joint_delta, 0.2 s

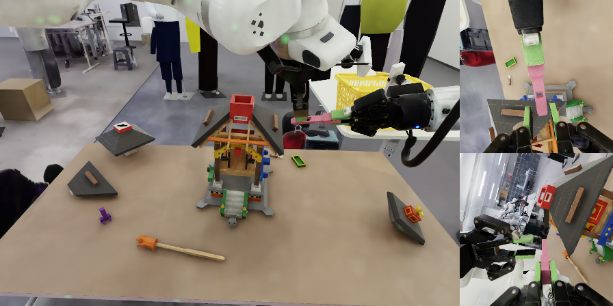R joints -8 -30 0 -150 81 99 -52, 407 -211 326, 17 96 -22, 38 -27 -89, 13. L joints -50 1 -6 -101 12 127 38, 411 -129 338, 36 -27 -89, -92 7 -40, 28. Camera -101 18 577, 82 1 -57, 3 -100 2

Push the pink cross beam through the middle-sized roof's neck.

R500500500500500500500487 L498487498505497479501501
